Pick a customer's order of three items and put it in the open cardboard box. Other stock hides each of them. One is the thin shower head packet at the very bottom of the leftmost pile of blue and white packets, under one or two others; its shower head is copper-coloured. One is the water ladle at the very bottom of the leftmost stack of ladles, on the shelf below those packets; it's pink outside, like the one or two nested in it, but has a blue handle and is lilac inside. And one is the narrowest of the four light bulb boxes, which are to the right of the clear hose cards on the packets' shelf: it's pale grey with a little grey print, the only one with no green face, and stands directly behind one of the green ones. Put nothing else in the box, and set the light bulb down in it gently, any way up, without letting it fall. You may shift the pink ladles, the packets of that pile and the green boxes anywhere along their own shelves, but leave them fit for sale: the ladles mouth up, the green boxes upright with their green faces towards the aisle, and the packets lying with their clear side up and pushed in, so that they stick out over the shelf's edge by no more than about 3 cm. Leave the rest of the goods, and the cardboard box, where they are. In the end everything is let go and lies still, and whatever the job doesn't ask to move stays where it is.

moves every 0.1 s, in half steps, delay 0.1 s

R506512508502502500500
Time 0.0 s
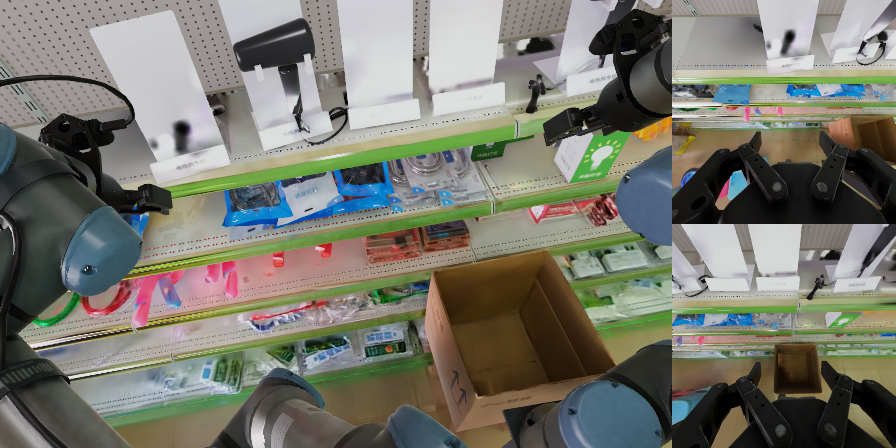C552 R583618379490586551599502516087 L406621354493587549599499515088

R514526516506504500500
R532558535513508499488
R545580551519512497488
R558600562523514498479
R561608567526516496490
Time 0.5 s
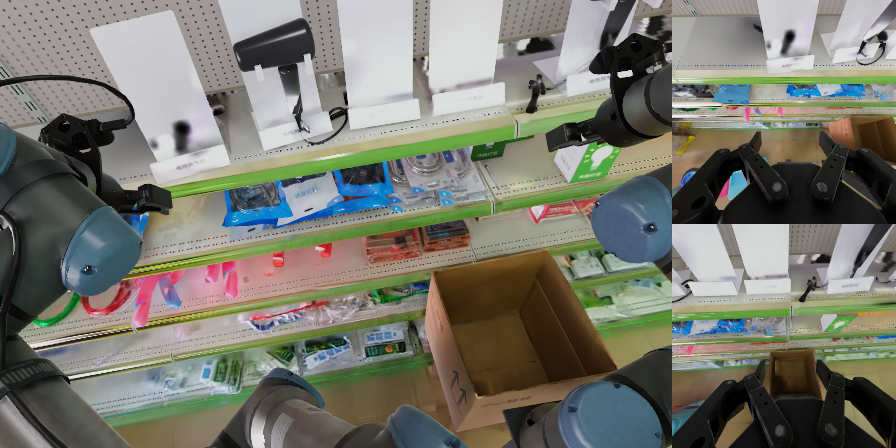C552 R589629386494581559599500511076 L406621354493587549599499515088

R565612568525516498481
R563612568524516496490
R563610568523516498481
R561612567524516496490
R563612568525516498481
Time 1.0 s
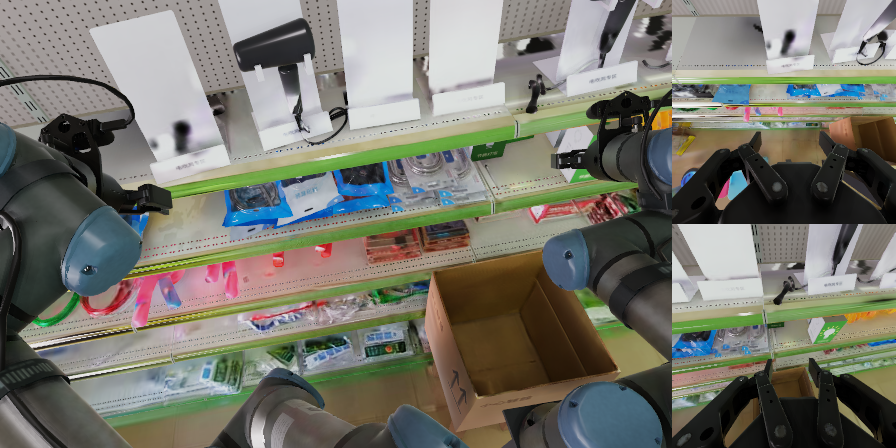C552 R603654401504567574600497498052 L406621354493587549599499515088

R563612568526516496490
R565612568525516498481
R563612568524516496490
R564612566523516498481
R562612565524518496490
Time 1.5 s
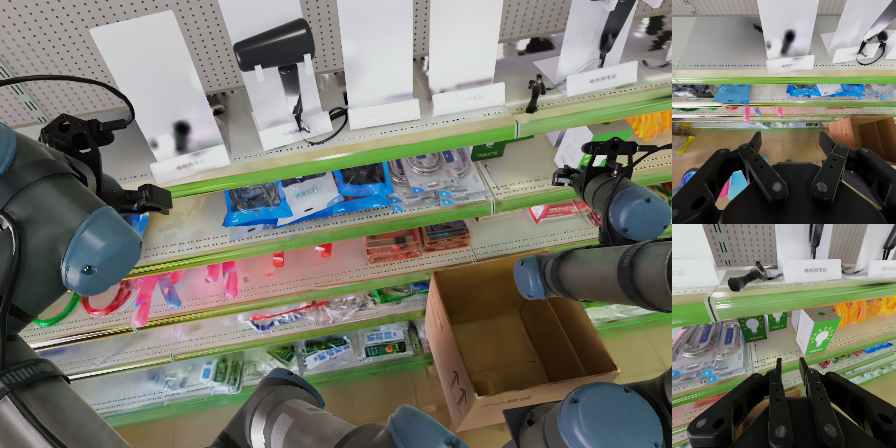C552 R618679417515551585599497484028 L406621354493587549599499515088

R563610568525518498481
R561610567525516498490
R555596559521514497484
R547584549517512496493
R533554533513508497492
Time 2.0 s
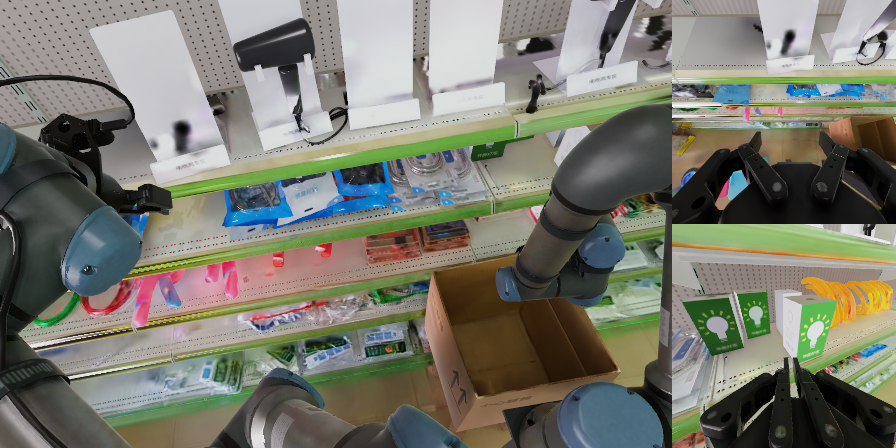C552 R631703432527534590596499472005 L406621354493587549599499515088

R523538522508506500500
R508514510
R503506505
hold
hold
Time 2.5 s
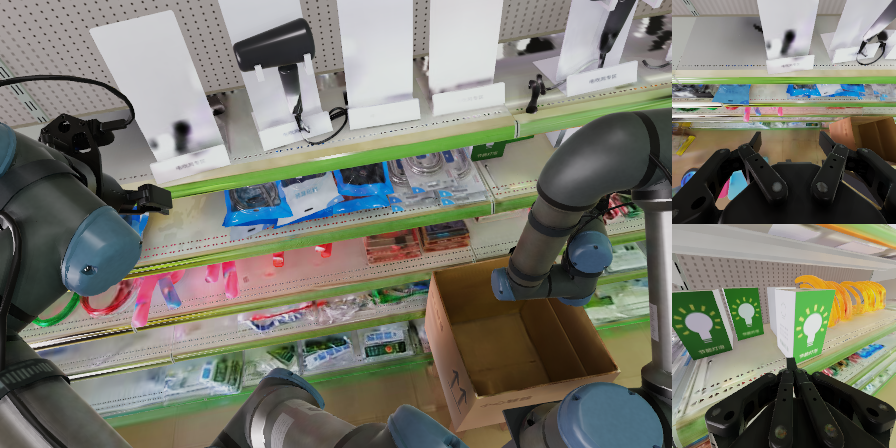C552 R635709435530530591595500468000 L406621354493587549599499515088

R500504516
R502508533
R502516565502504499500
R503520579502506499500
R503522592502506499500
R503522592502504499500
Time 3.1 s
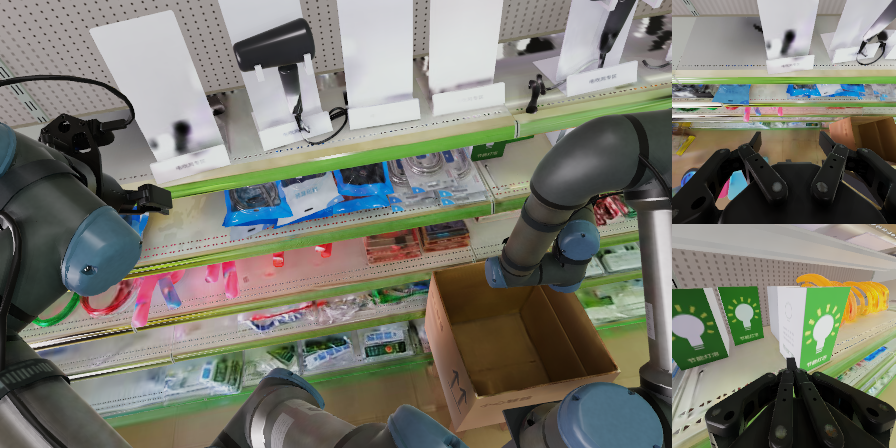C552 R635711447533528590594500466000 L406621354493587549599499515088

R503524592502506499500
R503524592502506499500
R508518572
R516512551502502500500
R531508524
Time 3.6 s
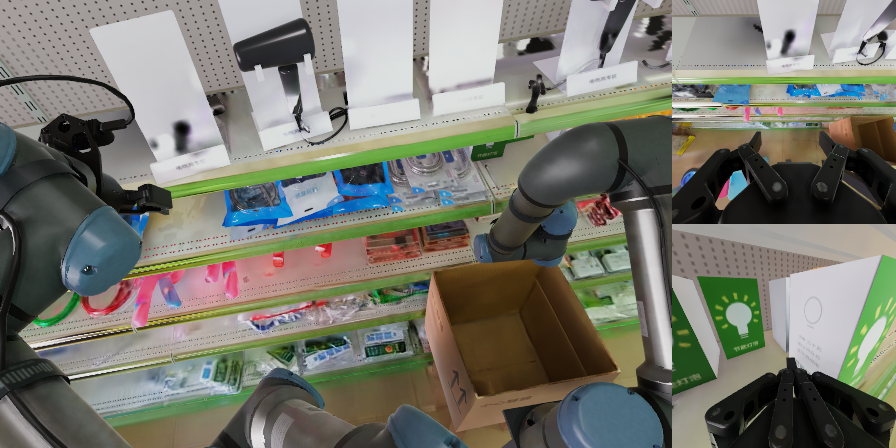C552 R636715466536526590593500463000 L406621354493587549599499515088

R540506514
R554504508
R562502509
R569502511
R571502512
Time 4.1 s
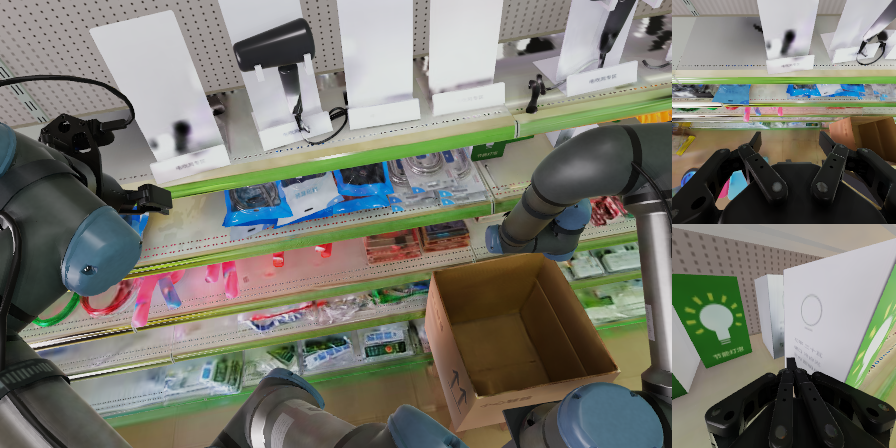C552 R647716469536526590593501462000 L406621354493587549599499515088

R571504512
R572502510
R572504510
R574502510
R571504512
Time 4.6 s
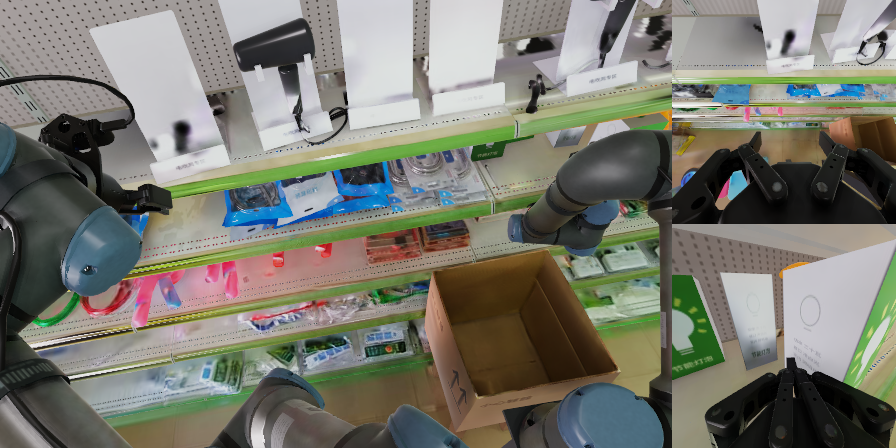C552 R663716472536526590593501462000 L406621354493587549599499515088

R571502512
R558504508
R544502505
R522504503
R510502502
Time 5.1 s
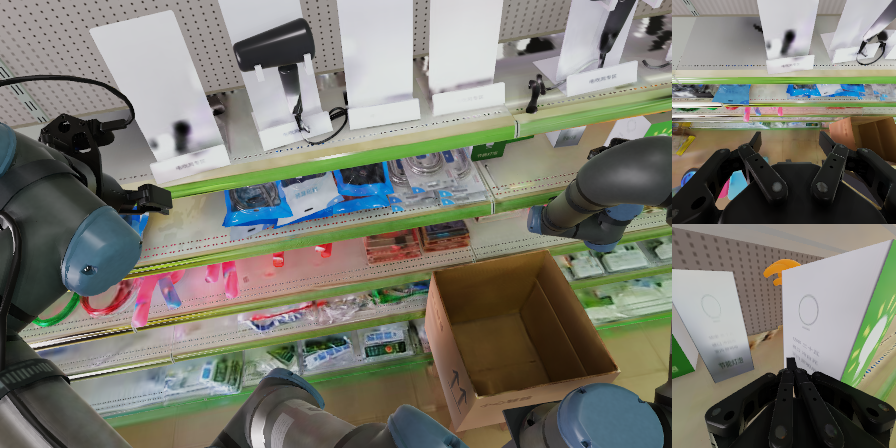C552 R676716474536526590593501462000 L406621354493587549599499515088

hold
hold
hold
R487502501498494500514
R477502502496486499511
R453500505496474501534
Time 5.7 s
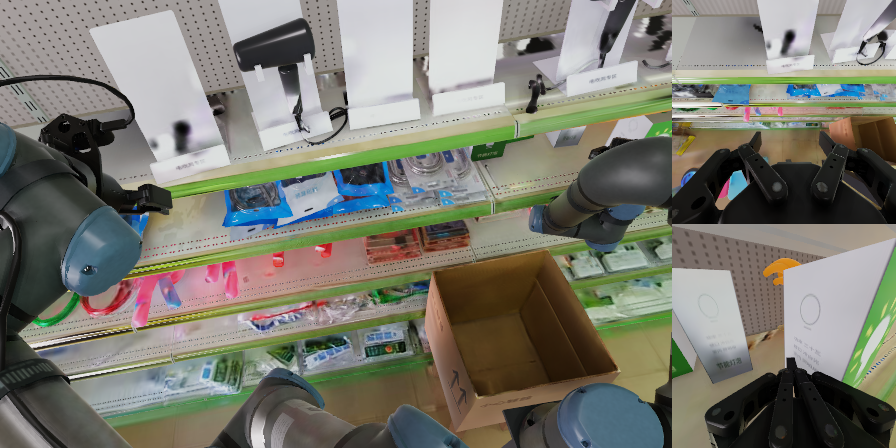C552 R675717474534526590593500464006 L406621354493587549599499515088

R442492508496466501523
R432492509496462501540
R432492509494462500534
R434494508494464500540
R436492507496464501533
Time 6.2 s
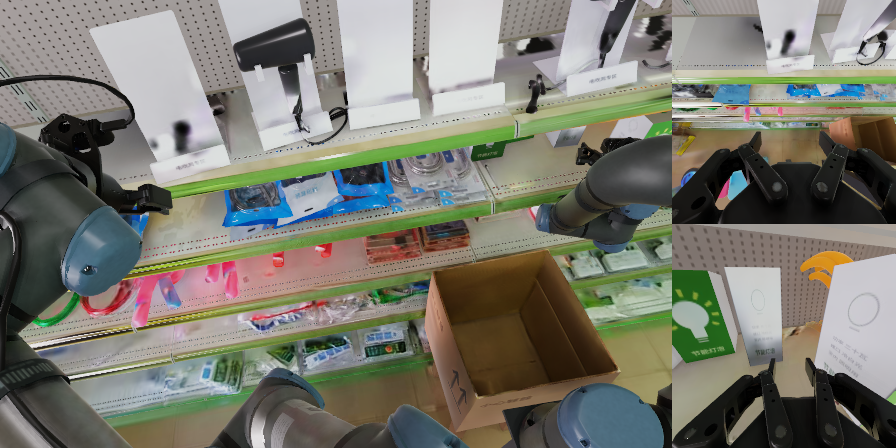C552 R663717476512530595599500487047 L406621354493587549599499515088

R453494505498474500529
R467492506498482500517
R487492503500492500507
R493492502
R502494500
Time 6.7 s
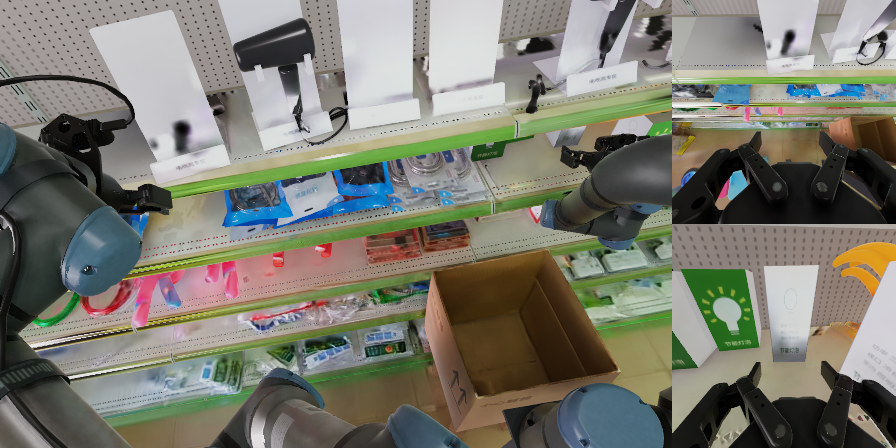C552 R653716477493533594600500507087 L406621354493587549599499515088

hold
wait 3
R500498516
R498498531
R498500549
R496502555
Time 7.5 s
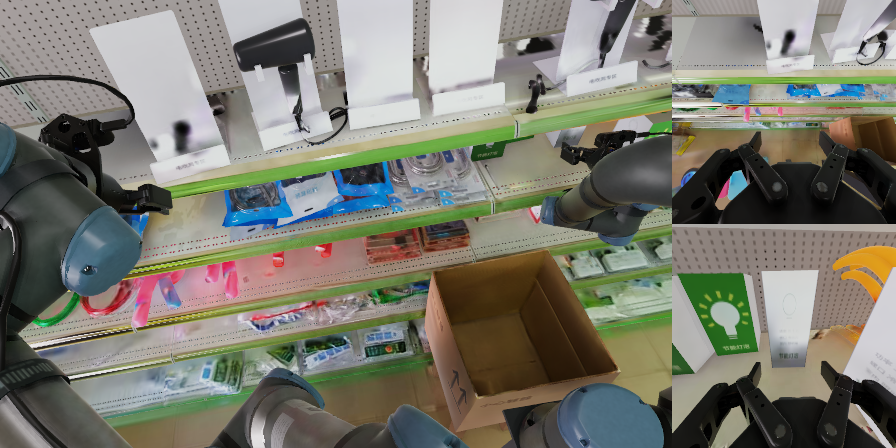C552 R653715481493532594600500507087 L406621354493587549599499515088

R496502555
R495500550
R495502544
R495502544
R495502536
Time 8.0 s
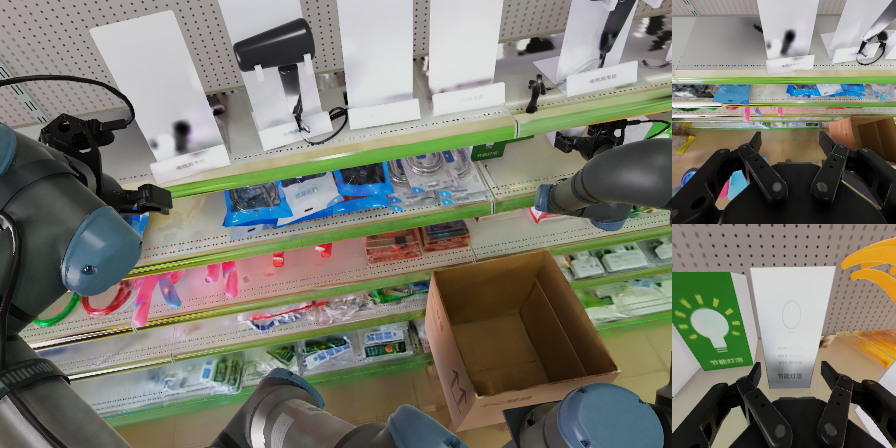C552 R652715492493532594600500507087 L406621354493587549599499515088

R496500532
R498502516498498500460
R498502508498498500460
R498502500500498500460
R500500500500500500460
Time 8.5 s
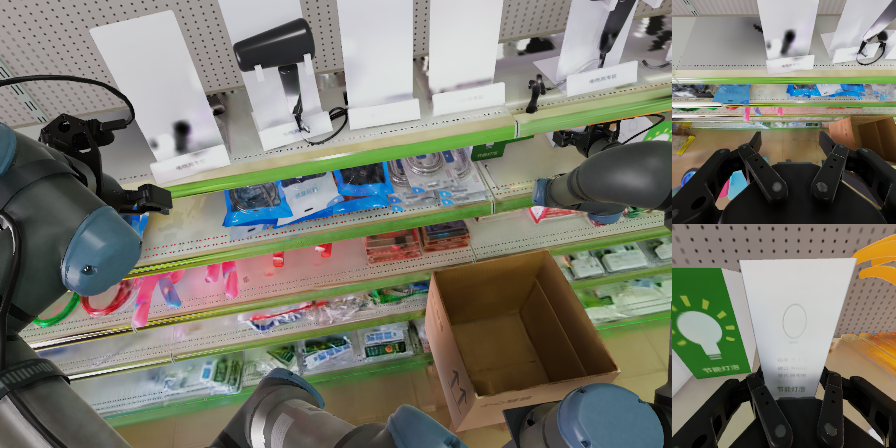C552 R652716497492533594600500508069 L406621354493587549599499515088

R500500500500500500460
R500500500500500500460
R500500500500500500460
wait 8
R502494486
R503486474
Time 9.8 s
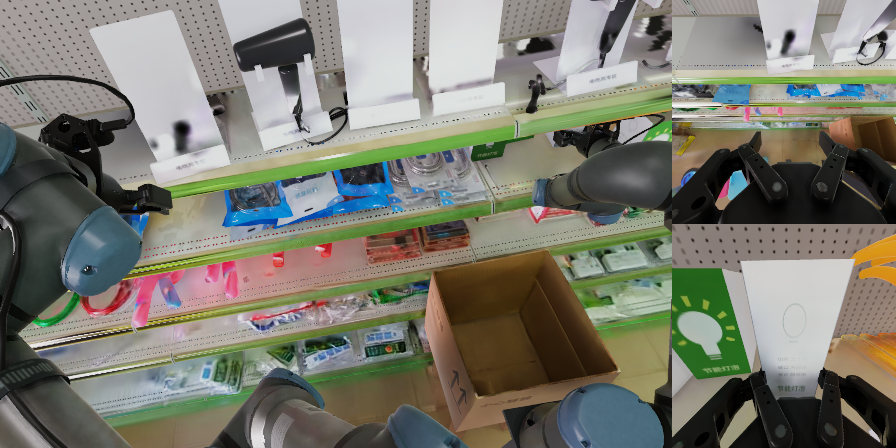C552 R652715497492532594600500508067 L406621354493587549599499515088

R502484428
R502480395
R503484367
R503482365
R502484362
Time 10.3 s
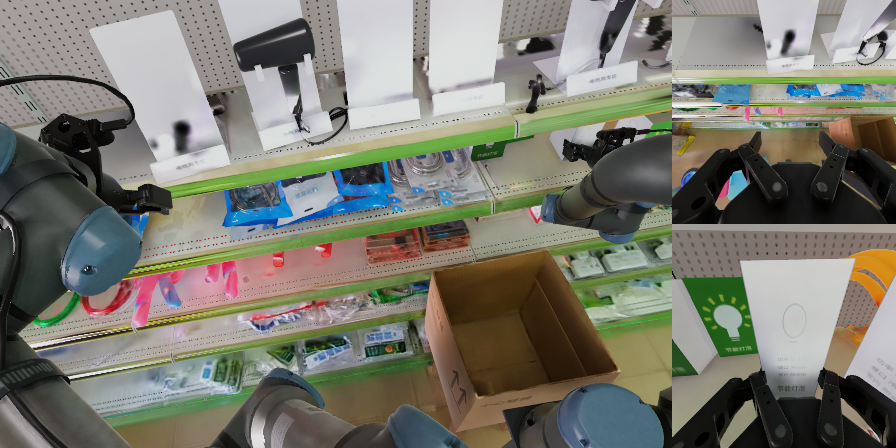C552 R652714477492533594600501508067 L406621354493587549599499515088

R502484362500498500490
R502486362
R504486363
R499490366497496497490
R496492369492494498490
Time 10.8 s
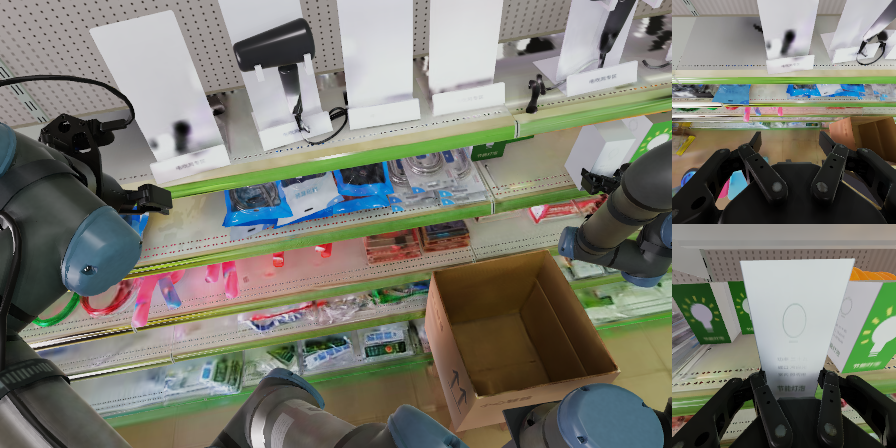C552 R653711445491534594600501509067 L406621354493587549599499515088

R485502379479490495490
R480510385468490494490
R469522395453486490490
R466526398447484489490
R462534408442482485490
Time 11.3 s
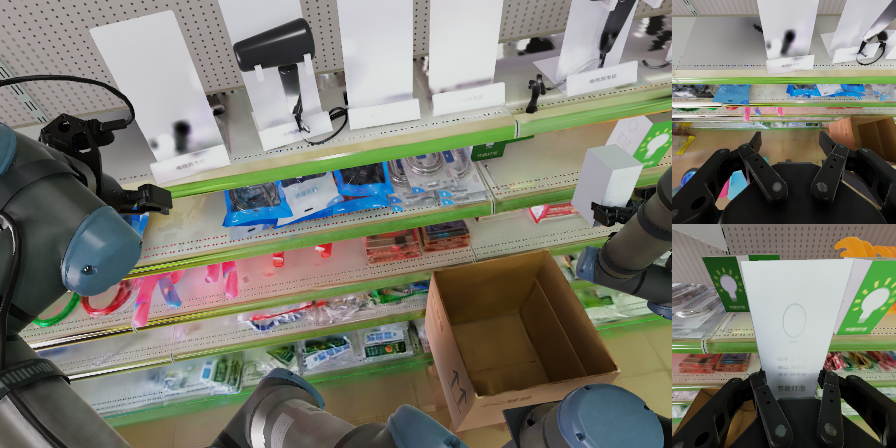C552 R649715418486555582599500517067 L406621354493587549599499515088

R461542412444480486490
R462560424444478484490
R465572433445476482490
R468594448446474476490
R470606457449472475490
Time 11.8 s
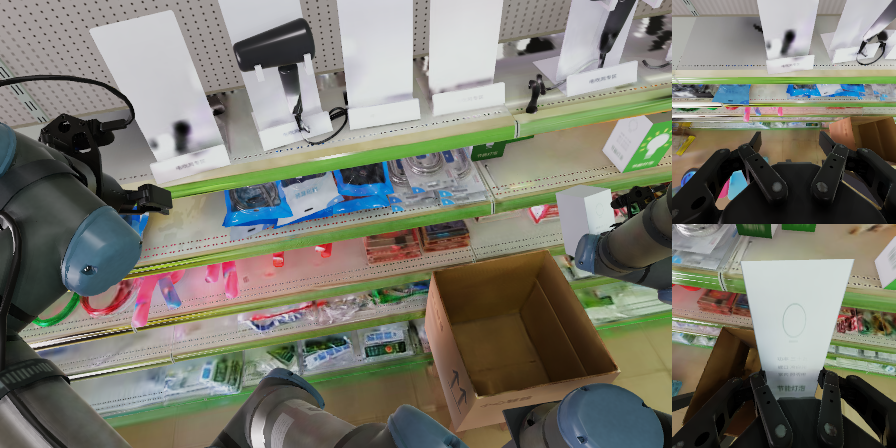C552 R641728400484587547594499534067 L406621354493587549599499515088

R470618465451472473490
R469620467449472475490
R472624470451472473490
R476624473453472474490
R483630479459478475490
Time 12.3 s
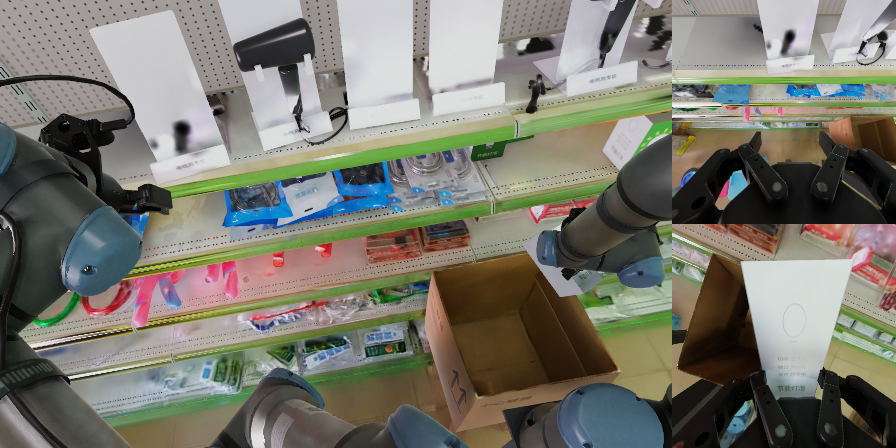C552 R634755392498600506584498555067 L406621354493587549599499515088

R487630484461482476490
R494634490467486477490
R498636493471486478490
R501638496474490479490
R500638498476490480490
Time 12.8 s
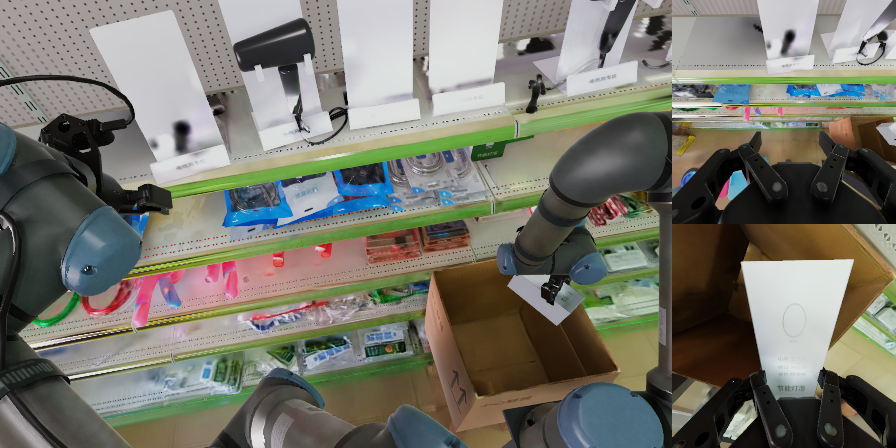C552 R632785389518596480575500566067 L406621354493587549599499515088

R500638498482492483490
R500640498486494488490
R500640498493498494490
R500638500
R500638500
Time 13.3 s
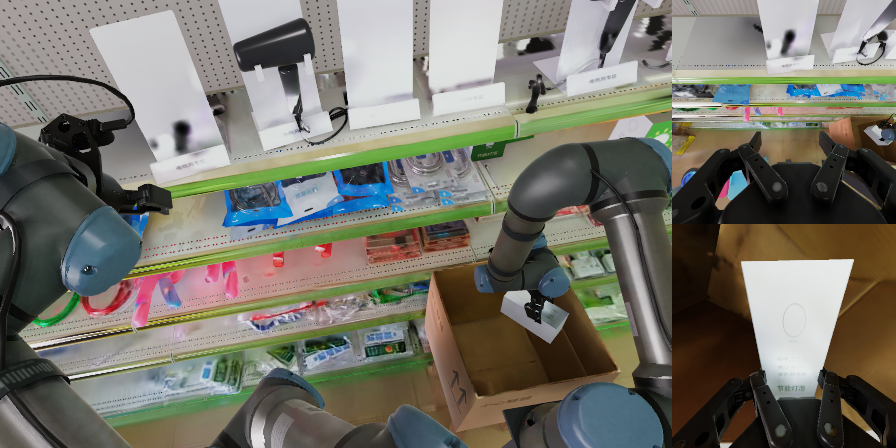C552 R632817389528591470572500569067 L406621354493587549599499515088

R500638500
R498640500
R498640500
R498640500
R500638500
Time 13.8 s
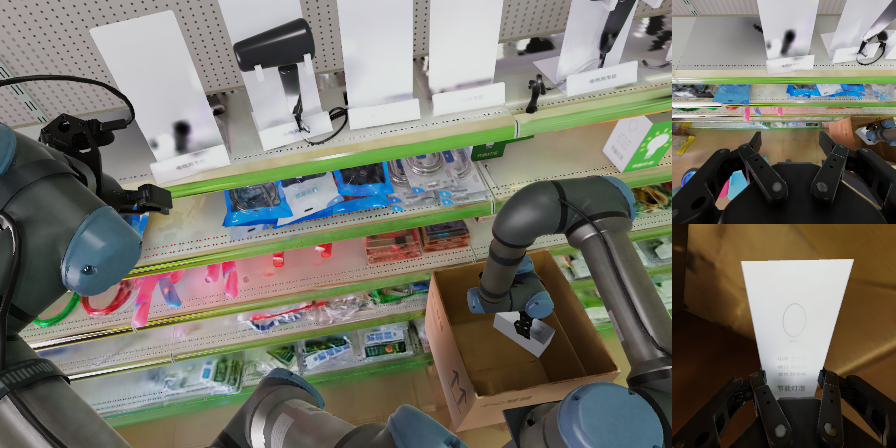C552 R632849389528591470572500569067 L406621354493587549599499515088

R500632500
R500624498
R499602498
R499584498
R499556498
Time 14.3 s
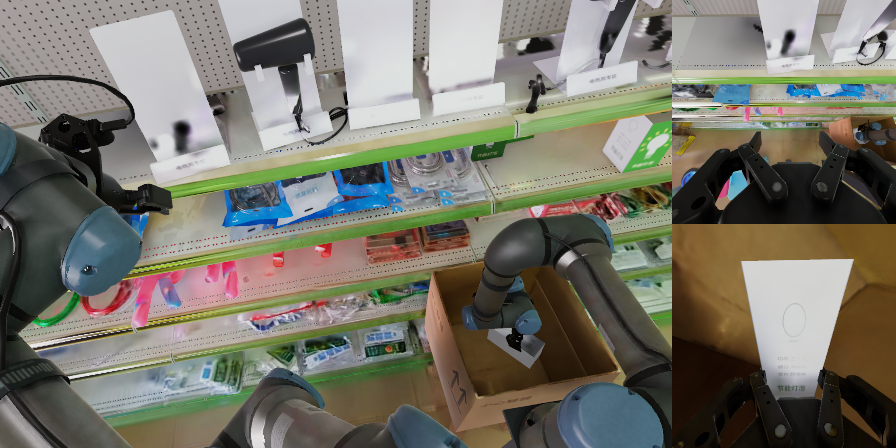C552 R632876389528591470572500569066 L406621354493587549599499515088

R499540498
R499526498
R500526500
R500522500
R500520500
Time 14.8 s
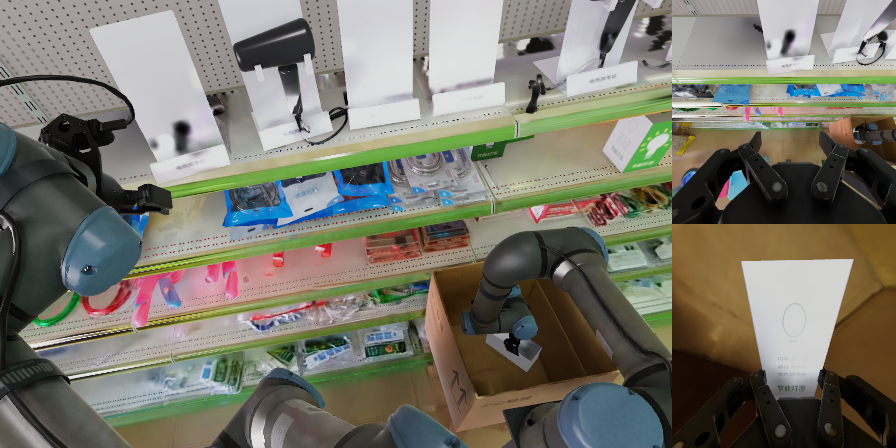C552 R632885388528591470572500569066 L406621354493587549599499515088

R498512500
R498506500
hold
hold
R499500498498500500521
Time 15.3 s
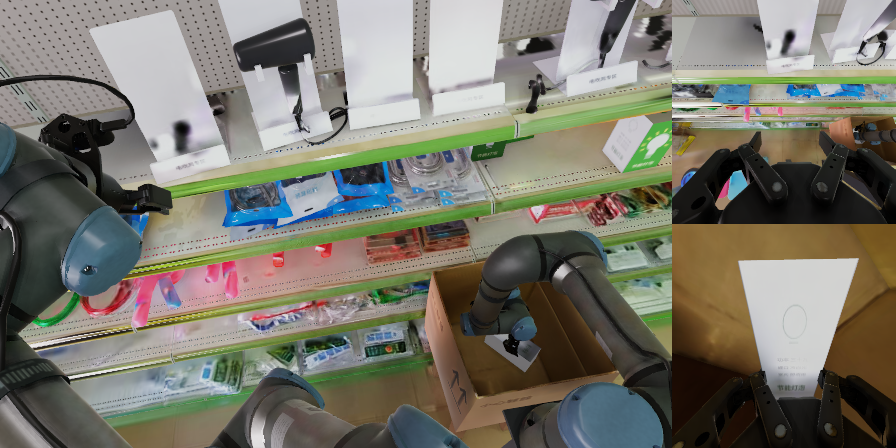C552 R632887389529591470572500569066 L406621354493587549599499515088

R500500498498500500521
R500500498498500500521
R500500500500500498516
hold
hold
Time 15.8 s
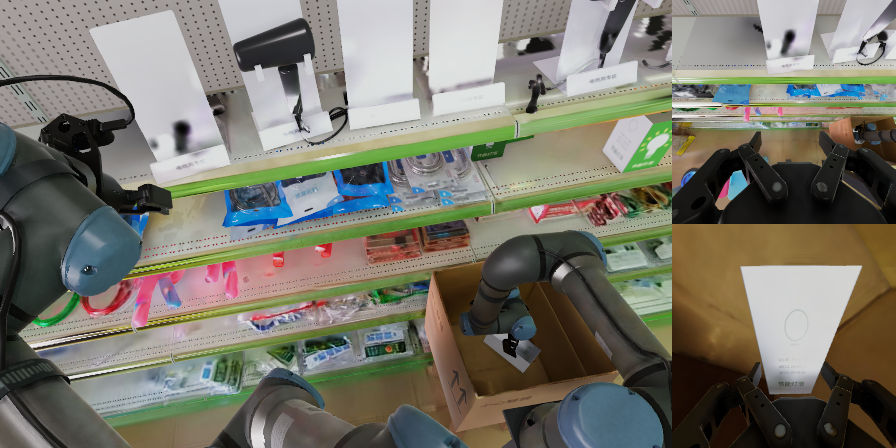C552 R632887388529591469572500569087 L406621354493587549599499515088

hold
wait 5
R500484500
R500466500
R501428504
R499402510503500503500
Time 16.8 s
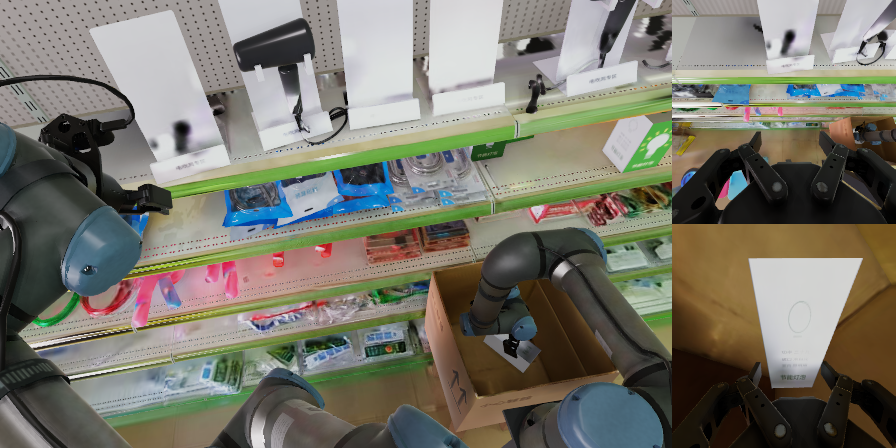C552 R632883387529590469572500569087 L406621354493587549599499515088

R499372510507504506500
R500362508512508509500
R502348509516512510500
R502346509517512513500
R500342508517512513500
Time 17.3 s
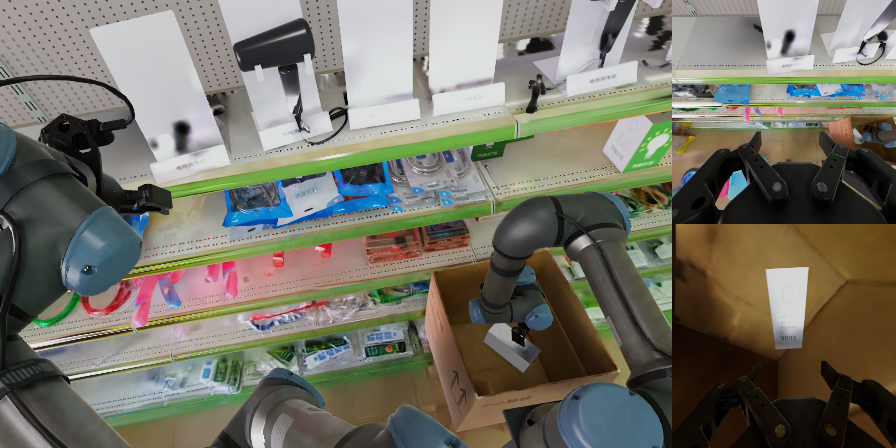C552 R632854388523594474576499565087 L406621354493587549599499515088

R500342508517512513500
R500342508517514513500
R502342509519514513500
R502342507519514513500
R502342507519512513500
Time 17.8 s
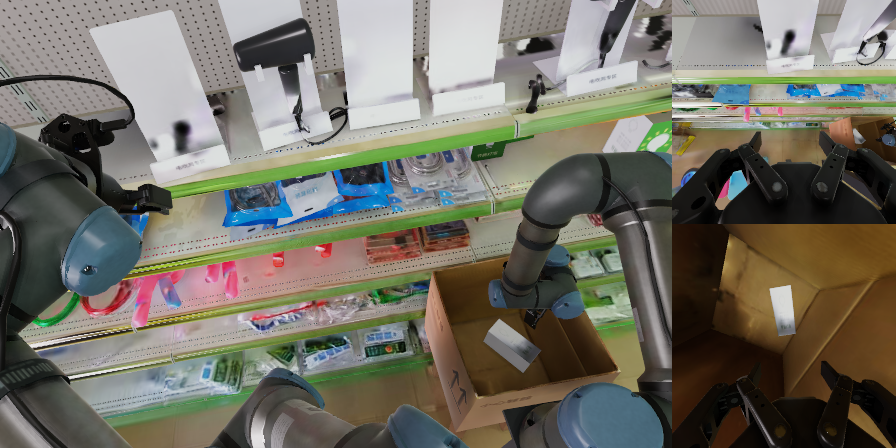C552 R632819388511598485582499557087 L406621354493587549599499515088

R506346508517514513500
R511350507518516511500
R535368507516522508500
R558384508515528508500
R596412512511536505500
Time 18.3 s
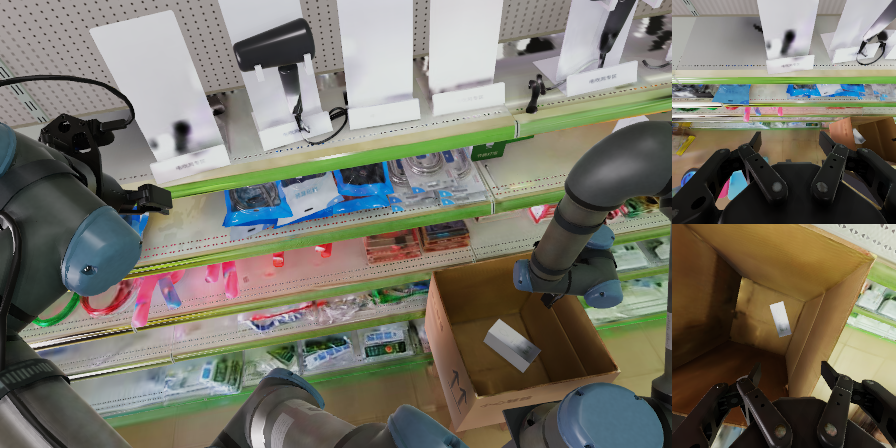C552 R636787389502600498589499546087 L406621354493587549599499515088

R617426511509542504500
R639442515508548502500
R645446514508550502500
R647452515508552500500
R647452515508550500500
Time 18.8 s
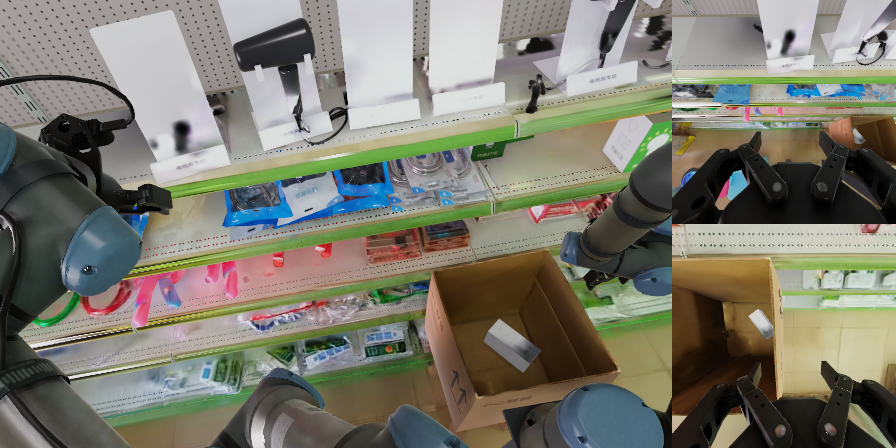C552 R664772391500600504599500512087 L406621354493587549599499515088

R627458514506544500500
R611462512506536501500
R572474508504524501500
R550480507504516501500
R518492503500508500500
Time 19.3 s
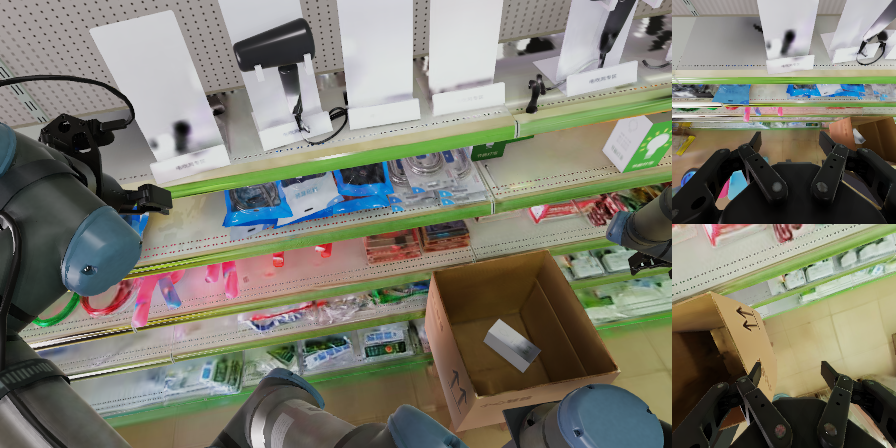C552 R689764394501600508598500483087 L406621354493587549599499515088

R508496500
hold
hold
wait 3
L487512503503496497500
L474524506506492493500
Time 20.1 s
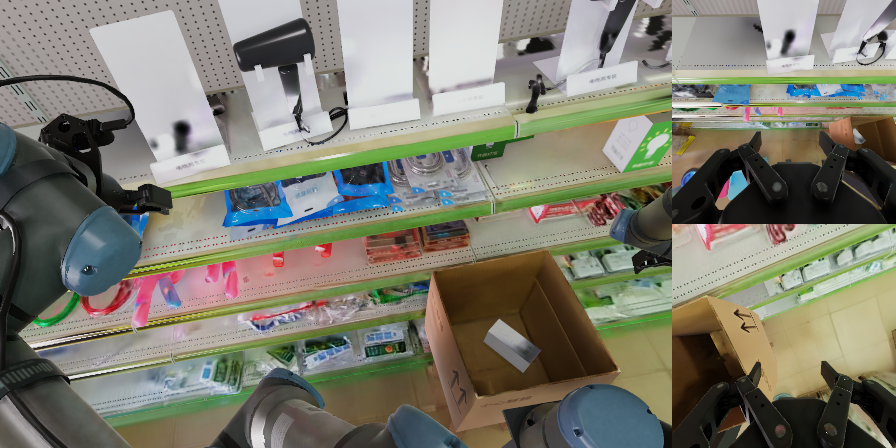C552 R690764394501600508598500480087 L406621354493587549599499516088

L443554512514480487495
L421574517521472483495
L398594521526464478492
L391598522527464476500
L387604523527462474493
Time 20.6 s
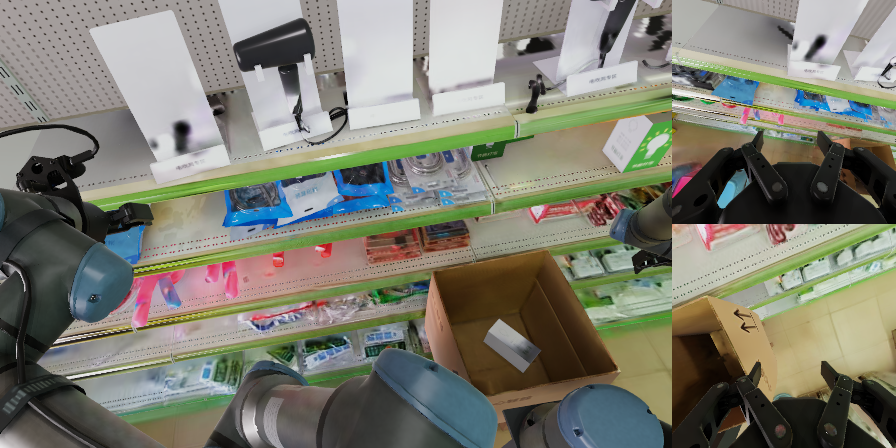C552 R690764394501600508598500480087 L390636358493580560593484533081

L389604523528462472500
L389604523528462472493
L389604523527462474500
L389604521527462474493
L389604521527462474500
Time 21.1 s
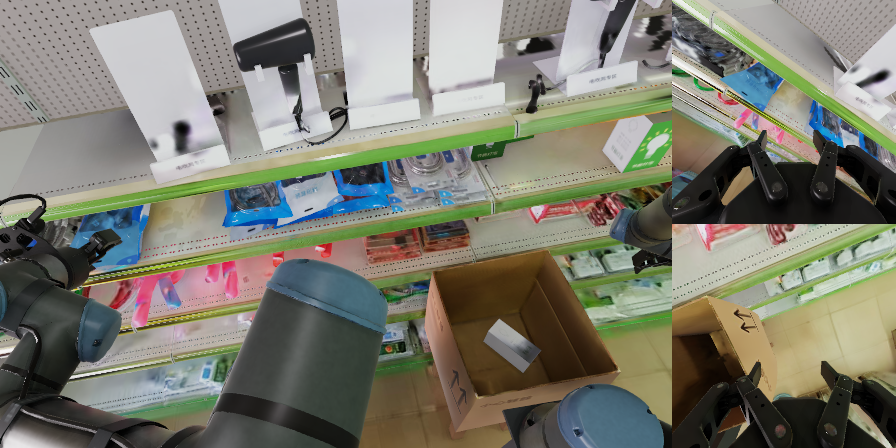C552 R690764394502600508598500480087 L365659363488567573574457552072

L389604521527462474492
L389604523527462474500
L401604524532462471493
L410606522535464468500
L430608523542470463494
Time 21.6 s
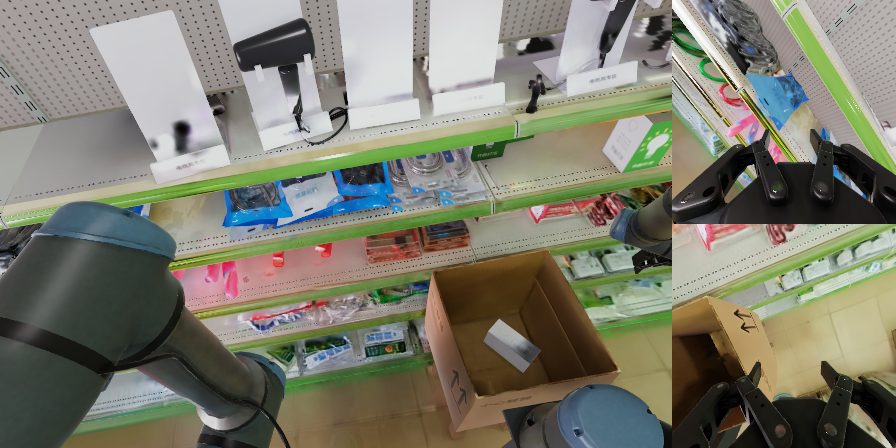C552 R690764394502600508598500480087 L340682369477553582546432557063

L442608526549474461500
L464608528556478459495
L476608529558478457500
L488592524553482464500
L491578520545486468500
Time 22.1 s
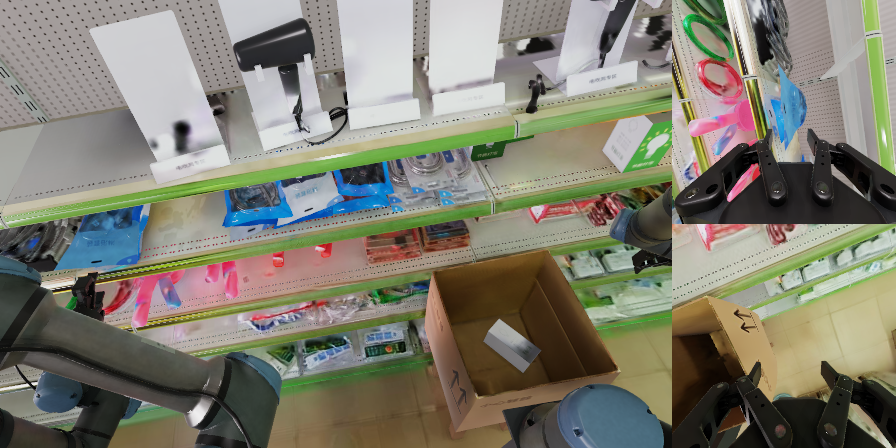C552 R690764394502600508598500480087 L329706375471524593511405528056

L495550513530492479500
L496536509518496484500
L499514504508498494500
L500508502
hold
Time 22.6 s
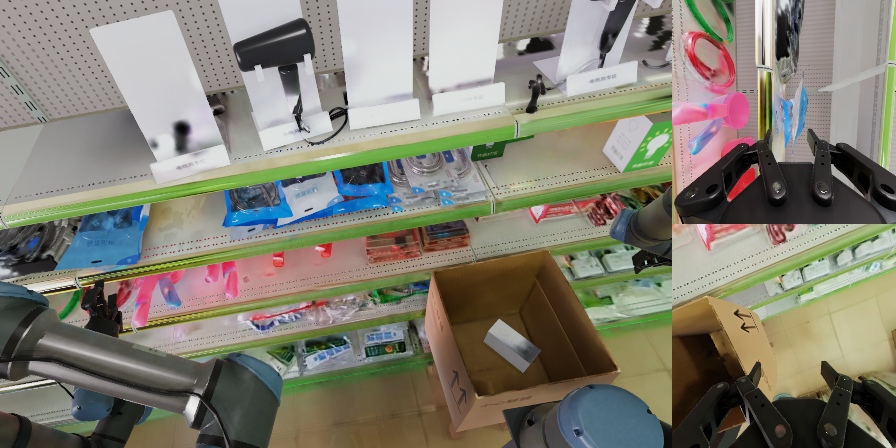C552 R690764394502600508598500480087 L328715377468511594496401510056

hold
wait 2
L491496512501502502491
L482490522505504505491
L468480537510508509480
L462476544512510511489
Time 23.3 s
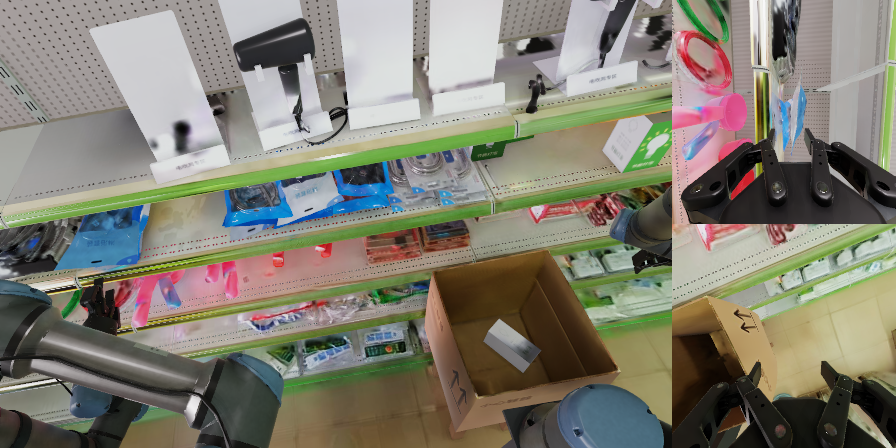C552 R690764394502600508598500480087 L326714380470508595499400508047

L462478550510510511484
L469484550508508508494
L479494548503504503494
L484498546
L489502545
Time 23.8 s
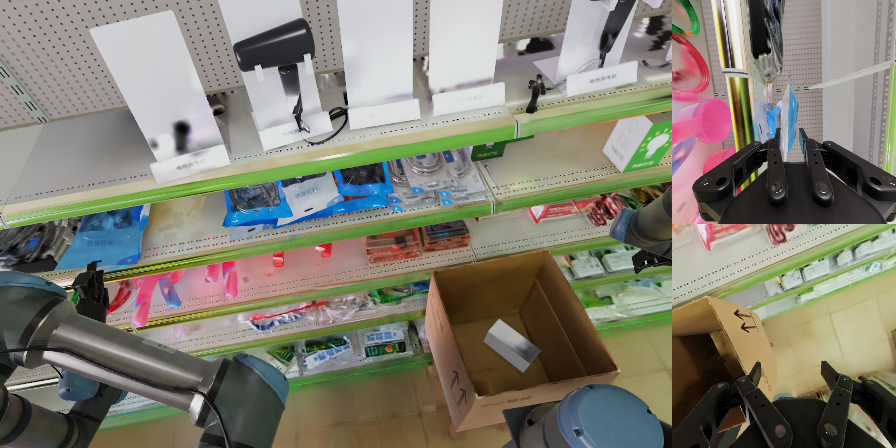C552 R690764394502600508598500480087 L319711391475500597505400501030

L487498544
L490500539
L492500531
L496502517500500500470
L499502506500500500470
